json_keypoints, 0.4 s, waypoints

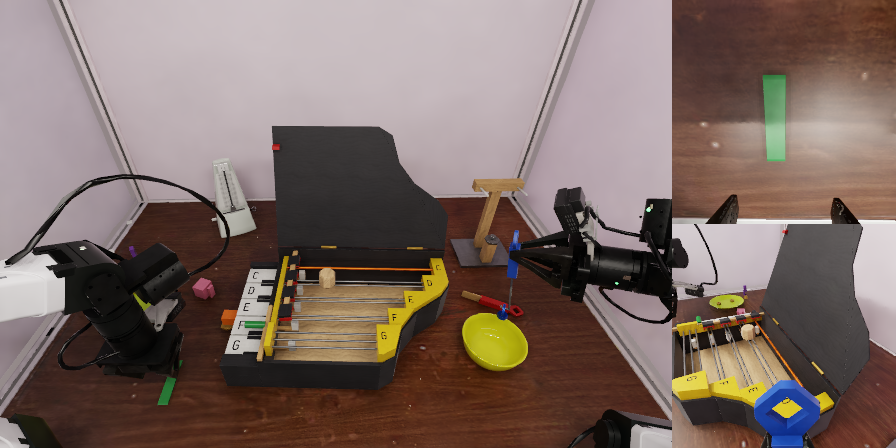R 239 -295 250, 50 84 -21, 86 -50 6, 14. L 152 286 75, 4 -2 -100, -1 -100 2, 54. Camera -163 -8 630, 78 -1 -62, -2 -100 -1
{"right": {"points": [178.5, -395.7, 274.4, 224.0, -286.5, 248.5, 253.2, -303.3, 250.6]}, "left": {"points": [147.7, 288.9, 195.1, 151.6, 249.2, 76.0, 152.5, 323.4, 74.4]}}

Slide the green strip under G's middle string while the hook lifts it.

{"right": {"points": [175.9, -394.6, 262.2, 224.3, -287.2, 237.0, 241.8, -297.0, 237.1]}, "left": {"points": [143.2, 293.4, 190.2, 142.4, 256.7, 70.0, 142.4, 331.3, 70.4]}}
